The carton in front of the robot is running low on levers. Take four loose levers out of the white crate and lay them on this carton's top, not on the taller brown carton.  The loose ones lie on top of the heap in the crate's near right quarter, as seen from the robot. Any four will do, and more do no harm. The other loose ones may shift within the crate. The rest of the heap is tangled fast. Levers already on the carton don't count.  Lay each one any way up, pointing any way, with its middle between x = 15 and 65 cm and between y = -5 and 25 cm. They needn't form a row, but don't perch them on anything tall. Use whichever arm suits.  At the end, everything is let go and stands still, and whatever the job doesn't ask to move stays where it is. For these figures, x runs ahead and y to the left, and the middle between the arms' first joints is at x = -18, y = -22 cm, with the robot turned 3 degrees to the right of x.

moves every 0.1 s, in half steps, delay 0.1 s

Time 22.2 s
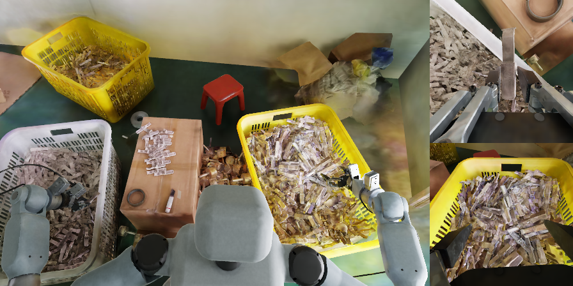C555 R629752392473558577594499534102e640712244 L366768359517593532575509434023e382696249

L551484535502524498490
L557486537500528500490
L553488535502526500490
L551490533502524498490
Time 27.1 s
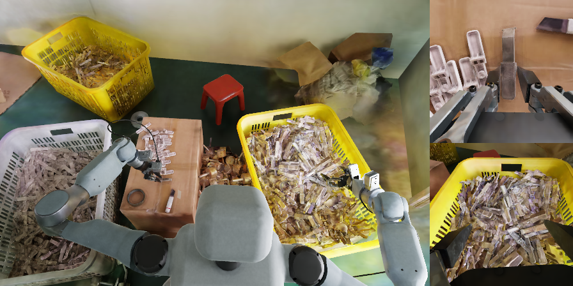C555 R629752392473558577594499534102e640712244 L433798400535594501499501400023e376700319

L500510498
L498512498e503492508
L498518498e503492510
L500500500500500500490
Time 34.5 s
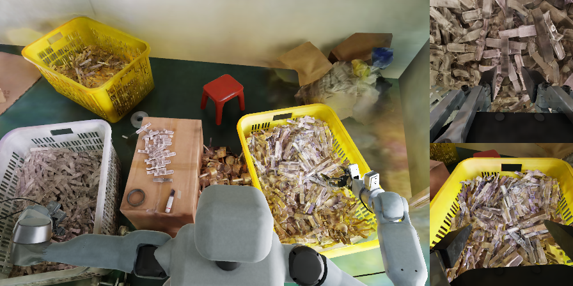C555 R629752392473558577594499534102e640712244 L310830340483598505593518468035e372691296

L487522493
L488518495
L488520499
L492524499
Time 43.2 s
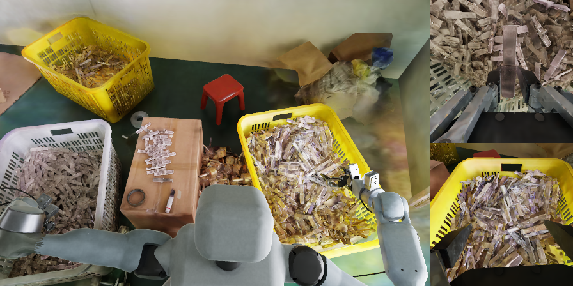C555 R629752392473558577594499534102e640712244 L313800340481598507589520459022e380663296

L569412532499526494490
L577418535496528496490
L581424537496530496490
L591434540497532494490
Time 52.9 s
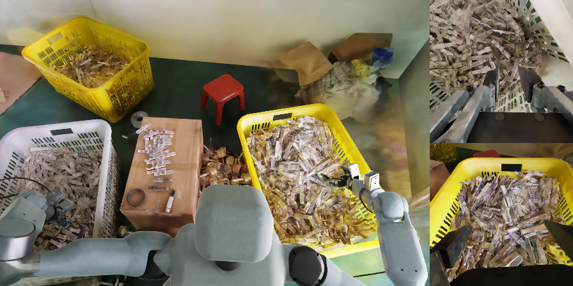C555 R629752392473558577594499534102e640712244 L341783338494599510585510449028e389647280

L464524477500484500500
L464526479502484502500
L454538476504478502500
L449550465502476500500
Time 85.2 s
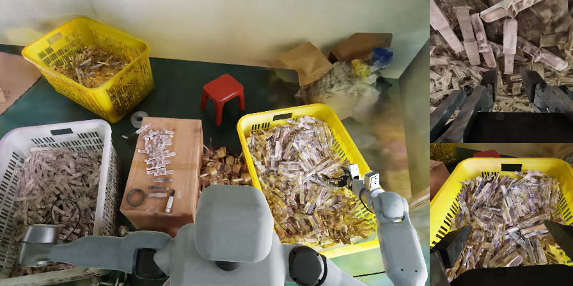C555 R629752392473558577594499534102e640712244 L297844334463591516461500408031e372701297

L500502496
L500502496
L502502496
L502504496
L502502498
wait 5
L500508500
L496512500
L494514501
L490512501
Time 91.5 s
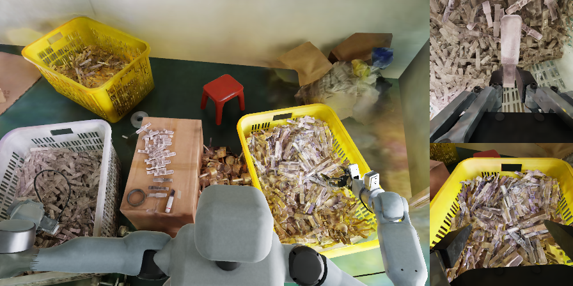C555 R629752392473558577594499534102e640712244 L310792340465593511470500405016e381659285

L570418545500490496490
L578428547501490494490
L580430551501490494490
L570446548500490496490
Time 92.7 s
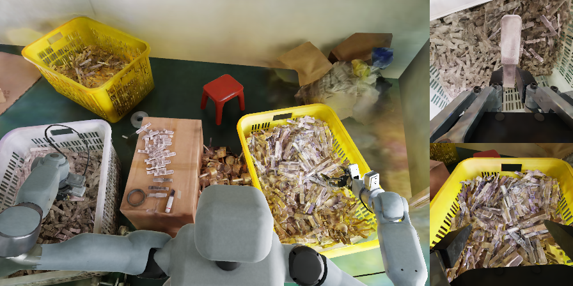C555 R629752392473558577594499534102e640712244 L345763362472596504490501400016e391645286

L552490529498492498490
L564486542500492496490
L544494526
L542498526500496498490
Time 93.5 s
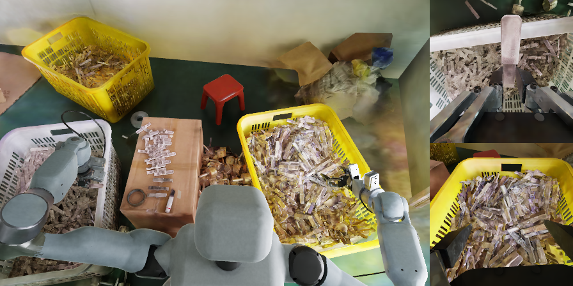C555 R629752392473558577594499534102e640712244 L364761374475597501501501400016e390645294

L553512531500494496490
L567516538498494496490
L542510524
L538514524500496498490e492516525
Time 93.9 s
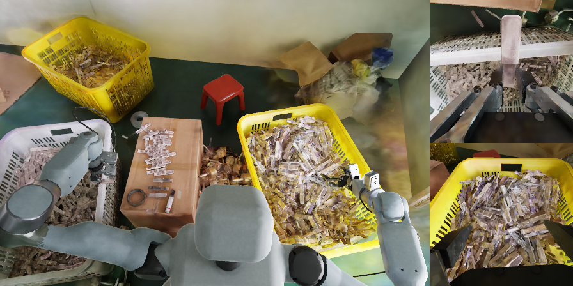C555 R629752392473558577594499534102e640712244 L374763380477597500505501400016e389647301

L548524528500494498490e491522535
L561530536498494496490
L538518522
L532524521500496498490
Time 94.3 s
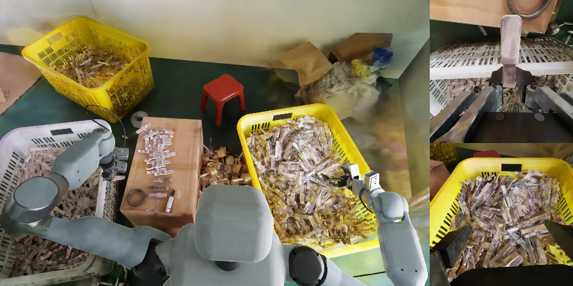C555 R629752392473558577594499534102e640712244 L383767385479598498509500400016e388650308

L540536528500494498490
L552546529498496498490
L530528519
L527532516500498498490
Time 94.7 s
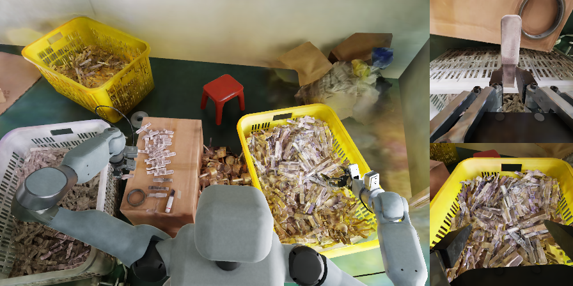C555 R629752392473558577594499534102e640712244 L391774390480598497512500401016e389653317

L530546523
L538560522498498498490
L525538512
L515536509
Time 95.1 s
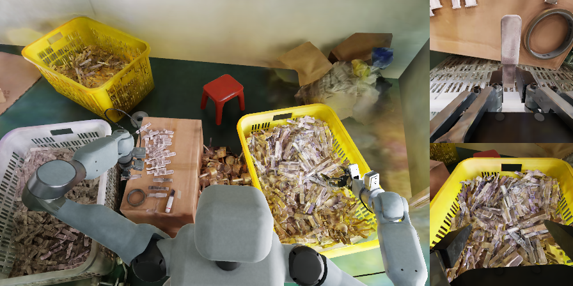C555 R629752392473558577594499534102e640712244 L397783394481598497514500401016e390657325

L515542513
L515544507e517510538
L513536507e519504534
L508528505
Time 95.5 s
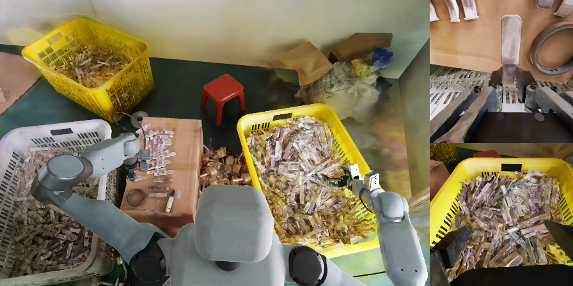C555 R629752392473558577594499534102e640712244 L400791396482598497514500401016e392660331

L504518502
L504512502
L504514504
L504516502e514496517
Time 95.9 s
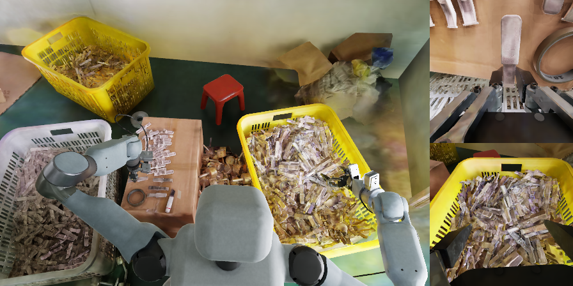C555 R629752392473558577594499534102e640712244 L401794397481598497514500401016e394661335

L502514502e518492520
L498512502
L498516498
L500512500
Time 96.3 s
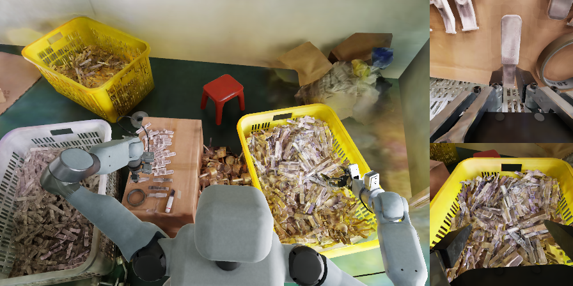C555 R629752392473558577594499534102e640712244 L402797397481598497514500401016e396660337

L502504502500500502517
L500500502502500502517e510494505
L500500502500500500514
L498500496498500500505
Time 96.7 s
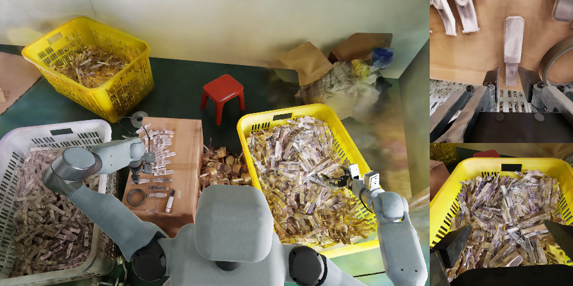C555 R629752392473558577594499534102e640712244 L402798398481598498514500401029e397661339

hold
hold
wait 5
L500474498
L498450498
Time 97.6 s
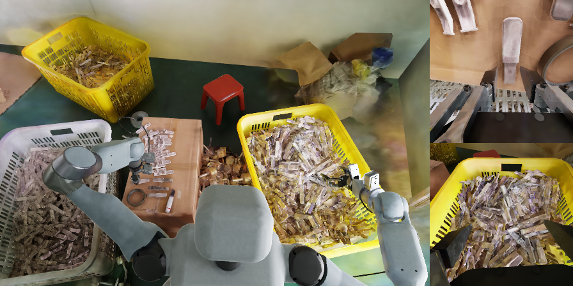C555 R629752392473558577594499534102e640712244 L402798397481598497514500401032e397659338

L494422499502500500525
L490408495502500500525
L489402493502500500540
L487402493502502500539
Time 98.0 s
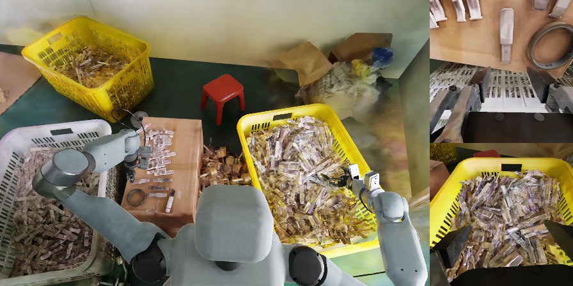C555 R629752392473558577594499534102e640712244 L400782396481598497515500401057e397652330

L488416495502502500538
L492430497502500500523
L498464498500500500510
L500490500
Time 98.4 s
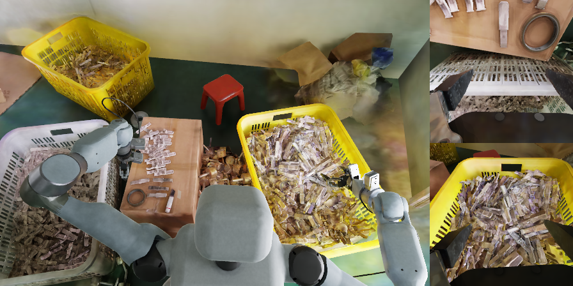C555 R629752392473558577594499534102e640712244 L398766395481598497515500401099e398645322

hold
hold
hold
hold
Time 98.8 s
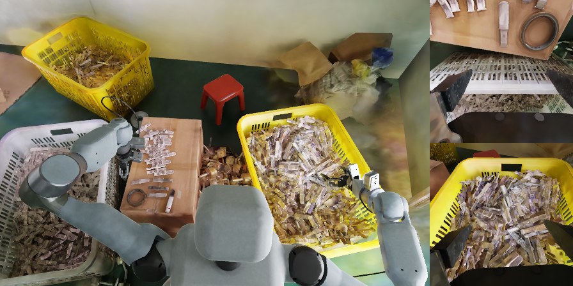C555 R629752392473558577594499534102e640712244 L398766395481598497514500401100e398644321

hold
hold
hold
hold
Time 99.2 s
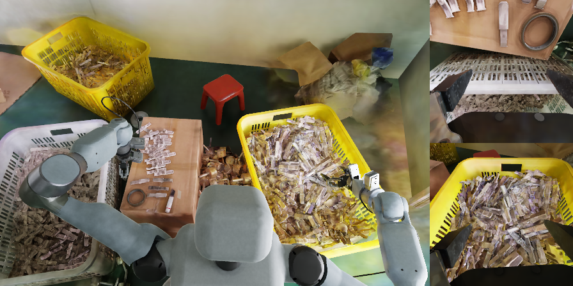C555 R629752392473558577594499534102e640712244 L398766395481598497514500401100e398644321

hold
hold
hold
hold
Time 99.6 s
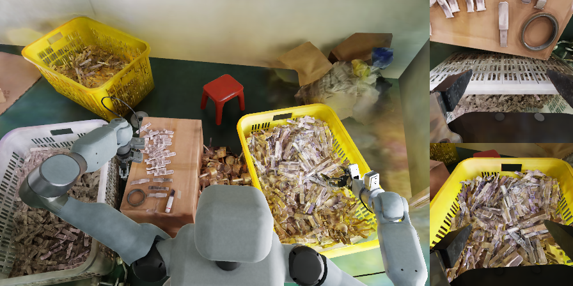C555 R629752392473558577594499534102e640712244 L398766395481598497514500401100e398644321

done
